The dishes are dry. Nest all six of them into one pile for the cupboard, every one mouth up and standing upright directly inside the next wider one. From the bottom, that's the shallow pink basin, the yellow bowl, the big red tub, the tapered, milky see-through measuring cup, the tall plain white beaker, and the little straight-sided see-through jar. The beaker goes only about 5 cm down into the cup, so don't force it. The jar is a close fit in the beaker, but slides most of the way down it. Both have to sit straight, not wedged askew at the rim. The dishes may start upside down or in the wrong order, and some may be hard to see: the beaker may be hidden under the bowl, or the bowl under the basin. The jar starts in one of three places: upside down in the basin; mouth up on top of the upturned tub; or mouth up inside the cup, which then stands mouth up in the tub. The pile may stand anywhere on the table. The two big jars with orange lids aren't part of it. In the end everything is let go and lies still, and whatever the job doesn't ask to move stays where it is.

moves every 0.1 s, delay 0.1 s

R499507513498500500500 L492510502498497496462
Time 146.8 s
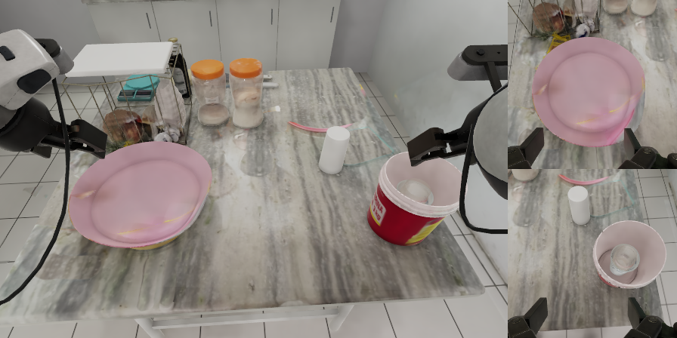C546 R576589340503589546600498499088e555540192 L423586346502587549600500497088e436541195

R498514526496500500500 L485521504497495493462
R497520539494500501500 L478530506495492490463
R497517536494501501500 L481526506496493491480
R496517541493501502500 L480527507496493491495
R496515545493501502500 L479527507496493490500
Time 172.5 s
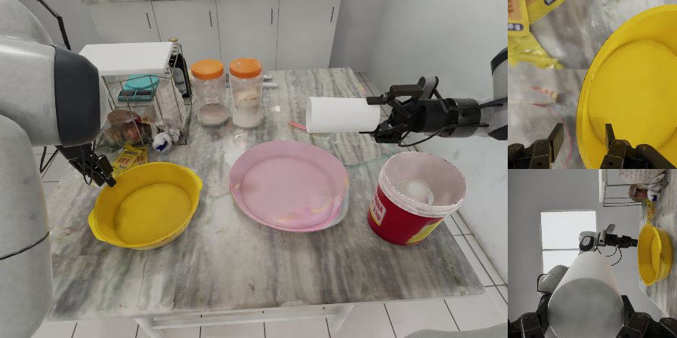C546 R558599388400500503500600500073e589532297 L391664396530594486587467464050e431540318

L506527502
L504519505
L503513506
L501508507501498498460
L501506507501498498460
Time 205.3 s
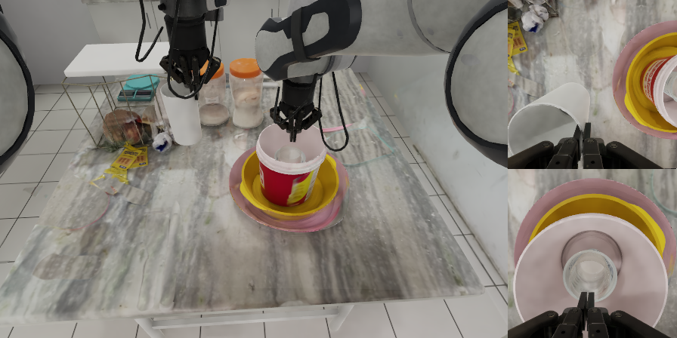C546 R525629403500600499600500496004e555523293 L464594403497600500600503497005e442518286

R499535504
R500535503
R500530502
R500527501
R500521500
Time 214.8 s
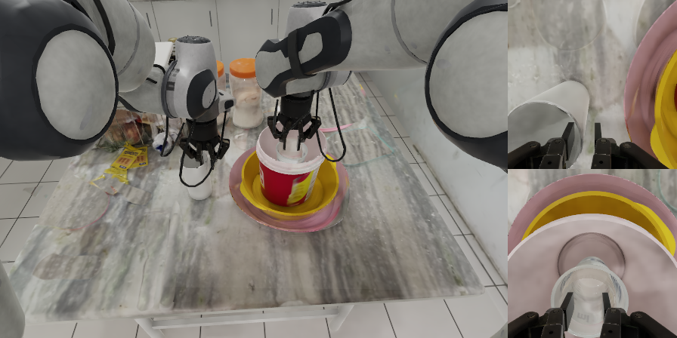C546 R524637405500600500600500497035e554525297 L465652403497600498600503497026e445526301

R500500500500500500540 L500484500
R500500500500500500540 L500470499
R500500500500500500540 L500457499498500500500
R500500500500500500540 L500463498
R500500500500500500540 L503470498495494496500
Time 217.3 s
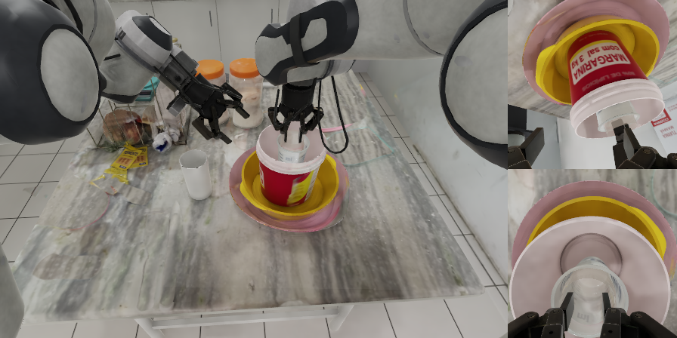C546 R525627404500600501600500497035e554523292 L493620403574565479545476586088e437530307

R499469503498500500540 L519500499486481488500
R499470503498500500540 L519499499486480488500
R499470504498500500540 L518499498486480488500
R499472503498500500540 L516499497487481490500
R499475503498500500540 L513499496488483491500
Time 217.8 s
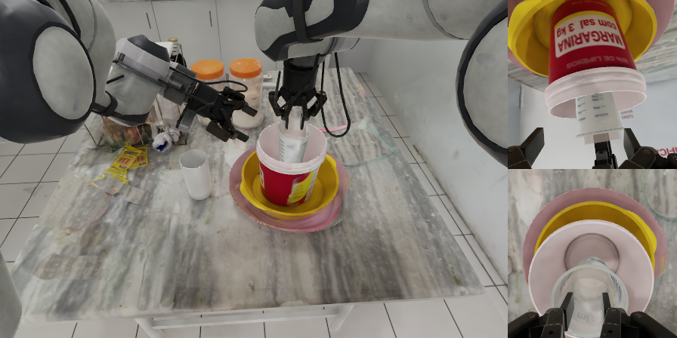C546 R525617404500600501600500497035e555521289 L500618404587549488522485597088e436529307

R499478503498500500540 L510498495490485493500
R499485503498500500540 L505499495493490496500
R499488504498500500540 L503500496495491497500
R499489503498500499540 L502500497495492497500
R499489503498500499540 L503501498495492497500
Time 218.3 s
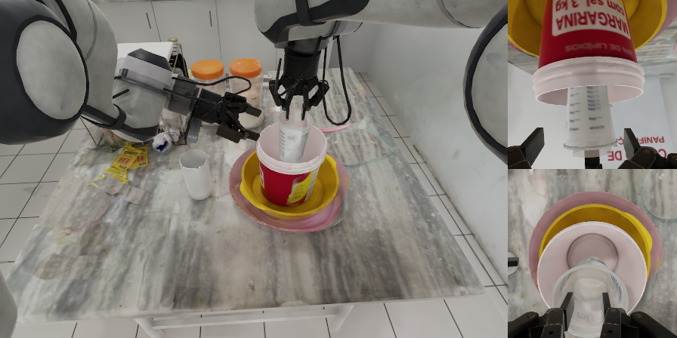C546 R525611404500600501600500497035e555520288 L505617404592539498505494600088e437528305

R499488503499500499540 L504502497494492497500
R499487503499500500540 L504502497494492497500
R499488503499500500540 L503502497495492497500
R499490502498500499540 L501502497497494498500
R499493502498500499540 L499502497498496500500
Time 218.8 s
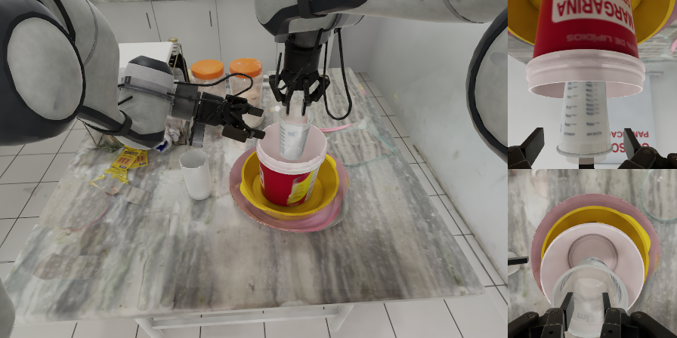C546 R525608404499600501600501497035e555520288 L508616404594534502498499600088e437527304

R499496503498500499540 L497502497
R499497503498500499540 L497502498
R499498503498500499540 L497503498
R499498503498500499540 L497504498
R499498505499500500540 L497503498
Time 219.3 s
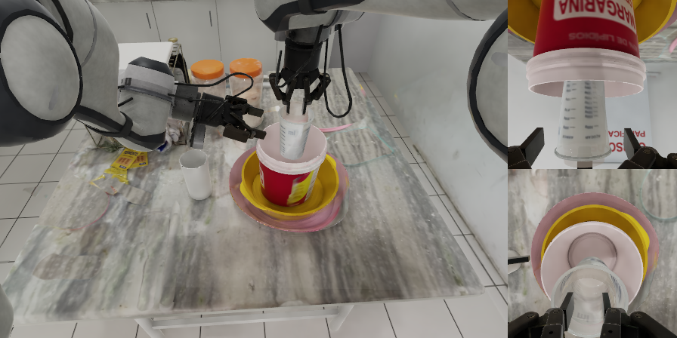C546 R525607404500600500600500497035e555520287 L508616404594534504496500600088e437526303

R499500505499501500540 L498502498
R500503505500501500540
R500504505500501500540
R500504504500501500540
R500503503500501500540
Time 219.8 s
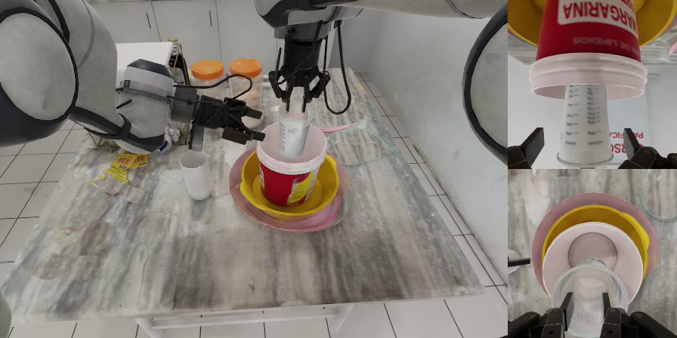C546 R524606404500600499600500497035e554521289 L507617403594535505495500600088e436526302

R500501502500501499540
R501499500500501499540
R501498499500501499540
R501498499500500499540
R501499498500500499540
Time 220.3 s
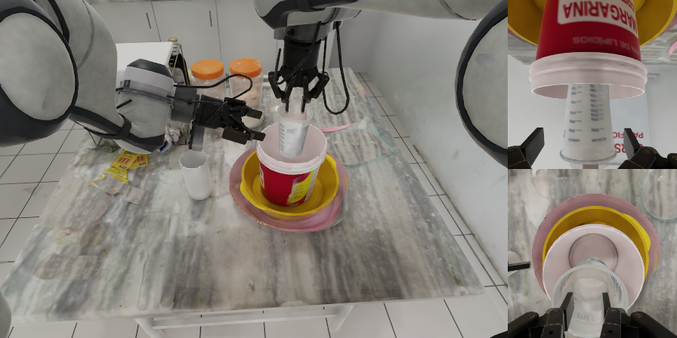C546 R524607405499600499600501497035e554521290 L507617403594535505495500600088e436526302

R501499498500500499540
R501500498500500499540
R502500498500500499540
R502500499500500499540
R502499499501500499540
R502499499501500499540
R501499499501500500540
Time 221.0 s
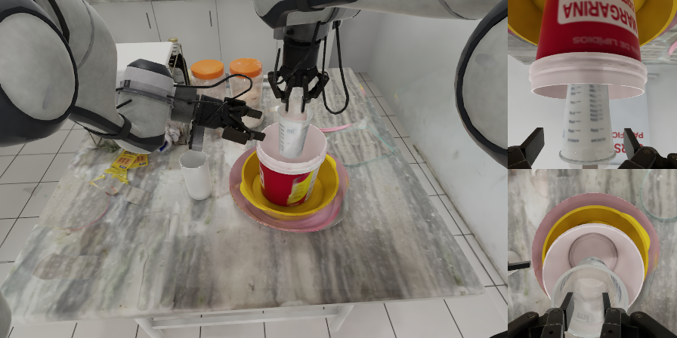C546 R524607405500600499600500496035e554521290 L507617403594535505495500600088e437526302

R501499499501500500540
R501499499500500500540
R501499499500500500540 L515505501500500498500
R501499499500500500540 L529509501
R501499499500500500540 L537513500500500497500
R501500499500500500540 L541517499
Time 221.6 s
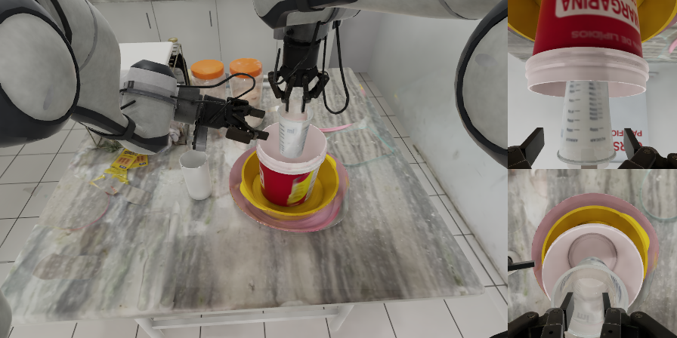C546 R524607405500600499600500497035e554521290 L512617403594533506494501600088e437526303

R501500499500500500540 L539518500501501498500
R501500499500500500540 L530515503
R501501499500500500540 L525513505502502498500
R501501499500500500540 L521510507503501498500
R501501499500500500540 L517509507503501498500
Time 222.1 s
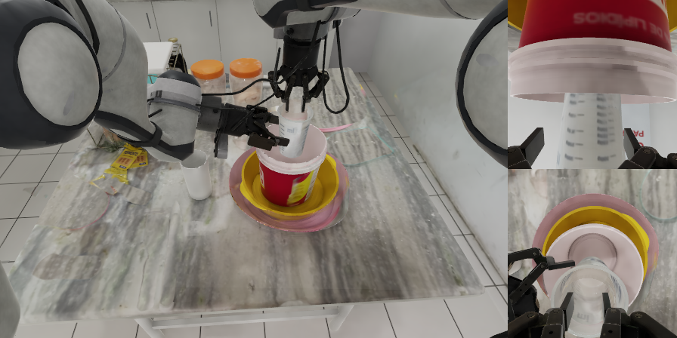C546 R524606405500600499600500497035e554521289 L523621402595531505494503600088e440528306

R501501499500500500540 L517509506
R501501499500500500540 L516508505
R501501499500500500540 L514507505
R501500499500500500540 L511506505
R500500500500500500540 L509505505
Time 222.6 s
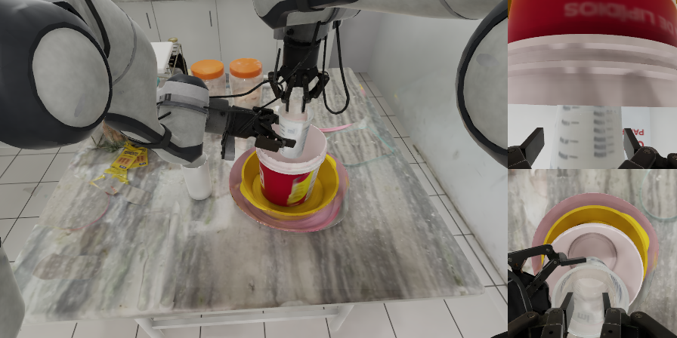C546 R524607405500600499600500497035e554521289 L527622403595530505494502600088e441530307

R500500500501500500540 L507505505502501500460
R500500500501500500540 L506505505502501500460
R500500500500500500540 L505505505502501500460
R499500501500500500540 L504504502501501499460
R498500501500500501540 L502502501501501500460
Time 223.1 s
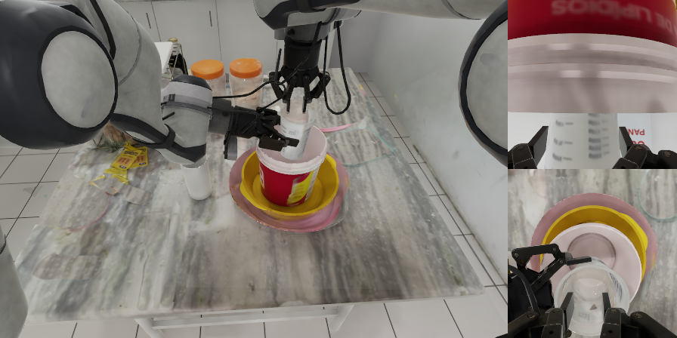C546 R525606405501600500600499496035e554521289 L528624404595530505495501600078e442531308

R497500501500500501540 L501500501500500500460
R497500500500500501540 L500498501
R496500500500500501540 L500497500
R497500500500500501540 L500497500
R497501499500500501540 L500497499
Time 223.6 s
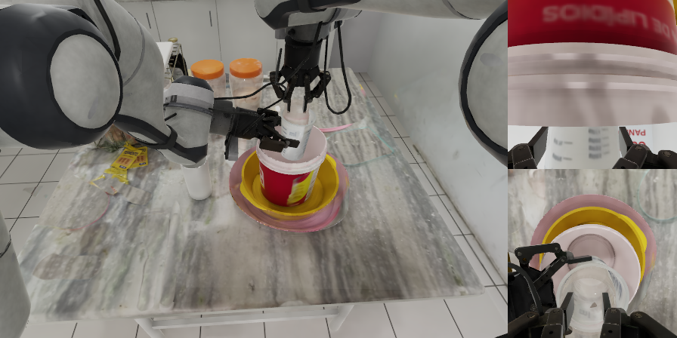C546 R525606405501600500600499496035e554521289 L528624404595530505495500600078e442531309

R497499499499494501540 L500497499
R497498499499489501540 L500497499
R497496499499484501540 L500497499
R497495499499481501540 L500497499
R497494499499480501540 L500497499
R497493499499479501540 L500497499
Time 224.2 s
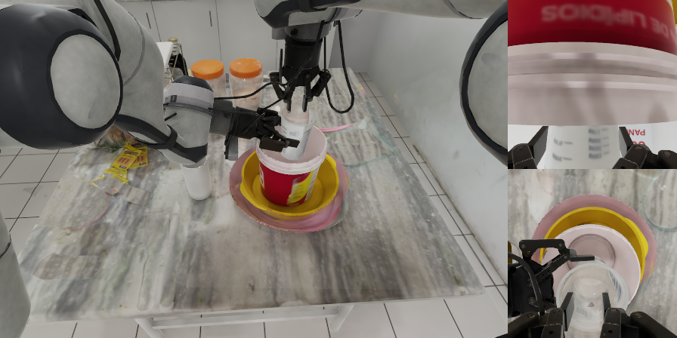C546 R525606405501600501599499512035e554521289 L528624404595530505495500600078e442531309

R497492499499479501540 L500498498
R497492500499479500540 L500498498
R497493500499485500540 L500499498
R497495500498490500540 L500500498
R498496500498494500540 L500501498
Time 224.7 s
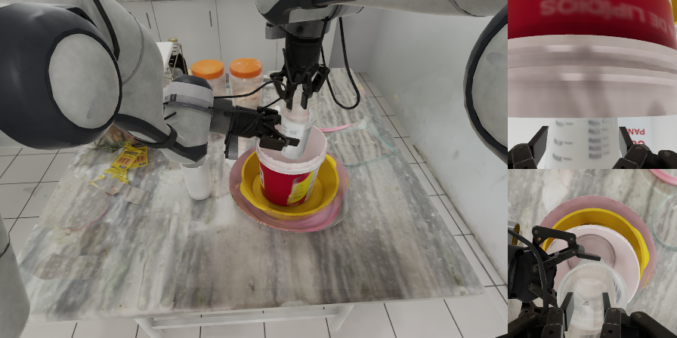C546 R525604405500600501595499530035e555520288 L528623405595530505494500600078e442531309

R498496500498496500540 L500501498
R498497500498497500540 L500501498
R498497500498497500540 L500501498
R497497500498498500540 L500501498
R497499501499498501540 L499502499
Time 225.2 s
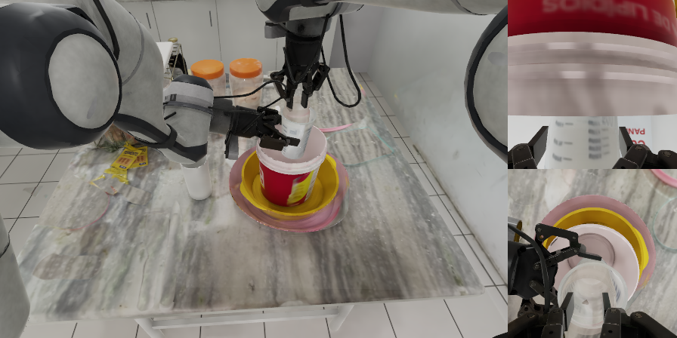C546 R525603404501600501594499534035e555520288 L528623404595529505495501600078e442531309

R497501502499499501540
R498503502499500501540
R498503502499500501540
R498503502499500501540
R498502502500500501540
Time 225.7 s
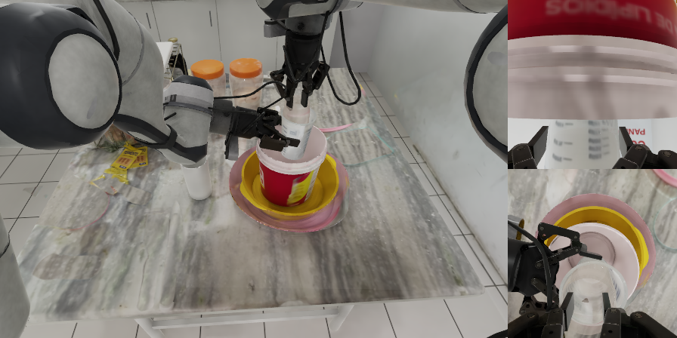C546 R525603404501600500594499534035e555521289 L528624404595529505495501600078e442531309

R498502502500500501540
R498502502500500501540
R499501502500500501540
R499501502500500501540
R499500501500500501540
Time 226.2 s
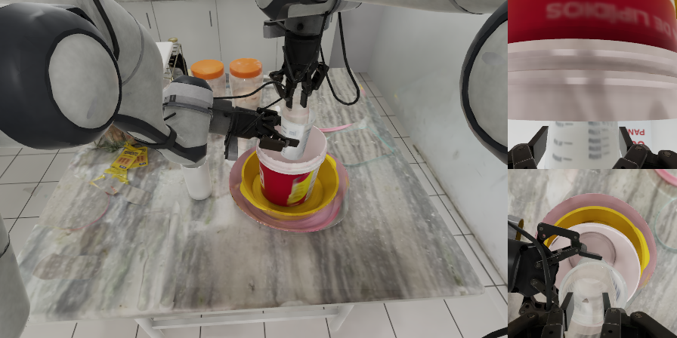C546 R525604405501600499594500535035e555521289 L528624404595530505494501600078e442531309

R499500501501500501540
R499499501501501501540
R499499501501501501540
R500493501501501500540
R500487501501500500540
R501481500501500500540
R502476500500500500540 L501501499
R502456499501500500540 L501503498
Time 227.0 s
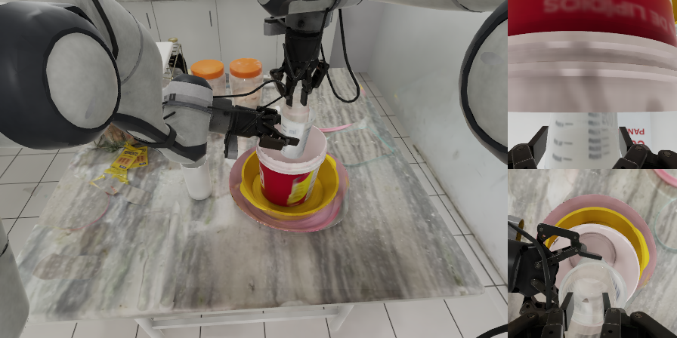C546 R525601405500600499594500534035e555521289 L528623404595530505494500600078e442531309

R503437499501500500540 L501503498
R503423499501500500540 L500504499
R504415498501500499540 L499504499
R519437493501502499540 L498504500
R534462490500504498540 L497504501
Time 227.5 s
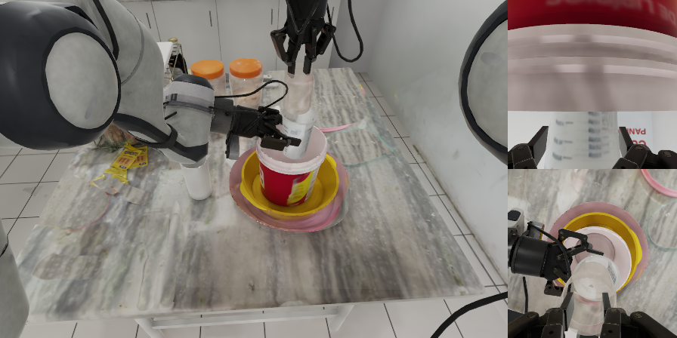C546 R524576405498600500594502535035e555521289 L529623403595529505495501600078e442531308

R548486487499505498540 L496503503
R556503483499506498540 L496502503
R558511480499506498540 L497501503
R557516475500506497540 L497501503
R545514477501505497540 L498500502
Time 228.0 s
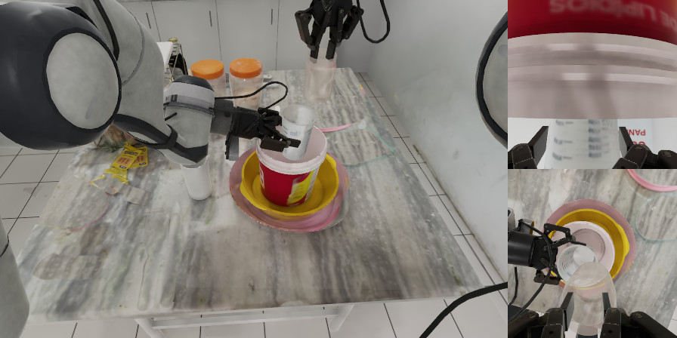C546 R537574404497600499595503530035e557520288 L529624404595530505495501600078e442531309

R542516475501505497540 L499500502
R543519474501505497540
R547523474502506497540
R541519476502505497540
R541522475502505498540
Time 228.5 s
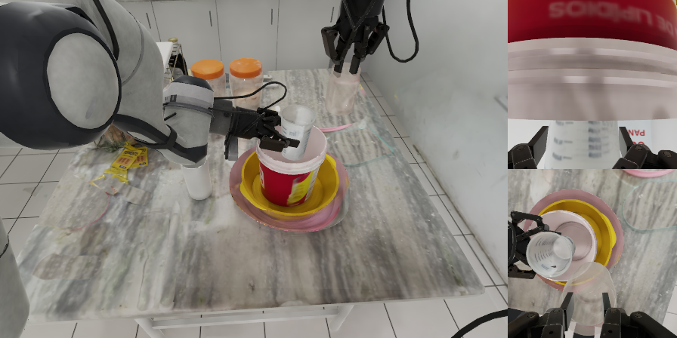C546 R552582400498600498597502525035e560518282 L528624404595530505494501600078e442531309

R540524475501505498540
R543528474501505498540
R537523477501505497540
R537525477502505498540
R536527477502505498540
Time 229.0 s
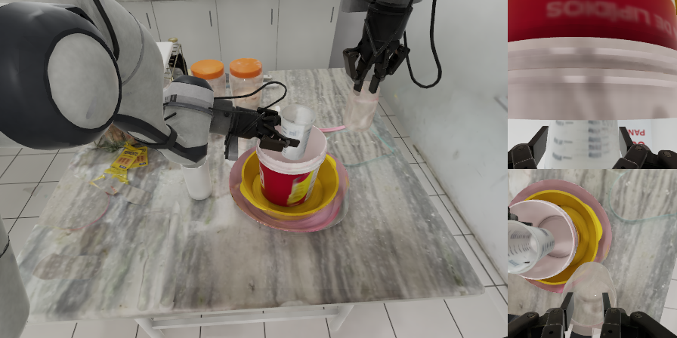C546 R562591397498600498598502520035e561516279 L528624404595530505494501600078e442531309

R538531475502505498540
R533525476501504498540
R531527476501504498540
R530530477502504498540
R532534477502505498540
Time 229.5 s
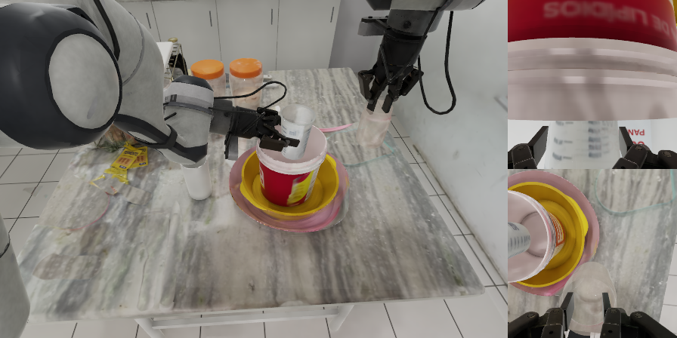C546 R572602395498600498599502515035e563516277 L528624404595530505494501600078e442531309

R527528478502504498540
R526530478501504498540
R525532479501504498540
R526537480501505498540
R522531482501504498540
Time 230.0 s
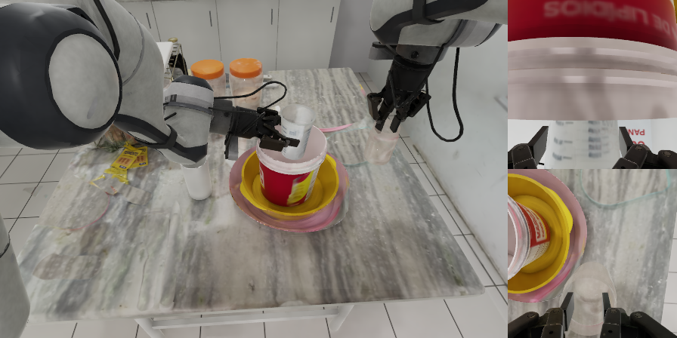C546 R579614392498600499599502510035e564516277 L528624404595530505494501600078e442531309

R521535484501504498540
R520539486501504498540
R521545487501505498540
R518538488500504498540
R517540488500505498540
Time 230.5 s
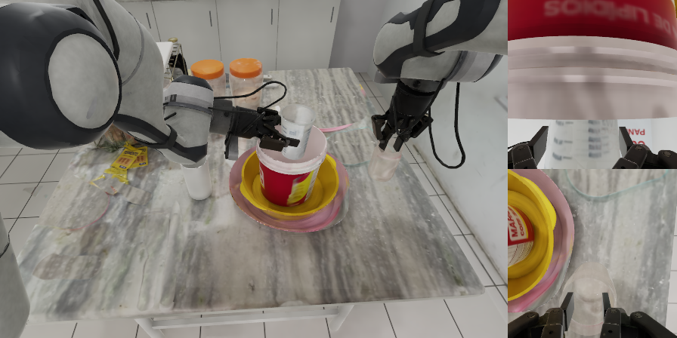C546 R585629389499600500600501506035e565517280 L528624404595530505495501600078e442531309

R515541490500505498540
R515545490500506498540
R513537490500506498540
R511537490500506498540
R510534491500506498540
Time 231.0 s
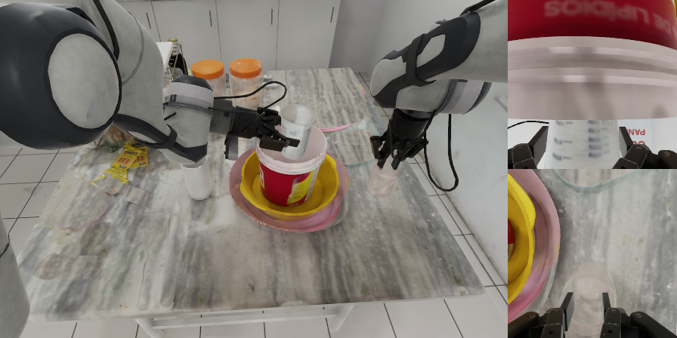C546 R587644389498600499600502502035e567520286 L528624404595530505495501600078e442531309

R509532491501505498540
R508525490500504498540
R508521490500503498540
R508517491500503498540
R508515491501503498540
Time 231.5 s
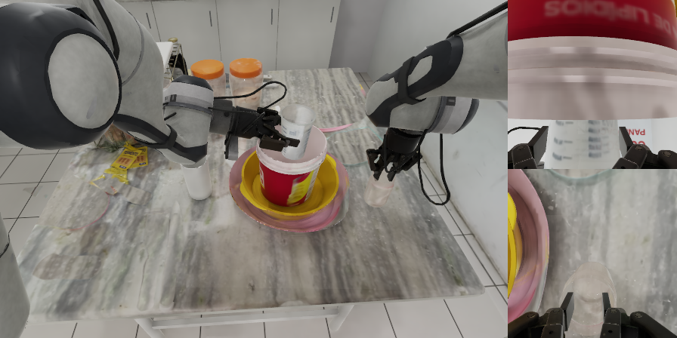C546 R588654389498600499600502499035e569522291 L528624404595530505495501600078e442531309

R508514491501503498540
R507511490501502498540
R507510490500502498540
R507510490500502498540
R507510490500502498540
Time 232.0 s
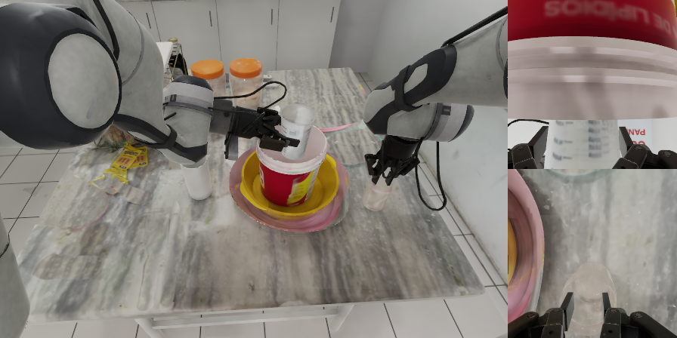C546 R588658389498600499600502498035e569523293 L528624404595530505495501600078e442531309

R507510491500502498540
R507507491500502498540
R507505491501502497540
R507504491501502497540
R507504490500502497540
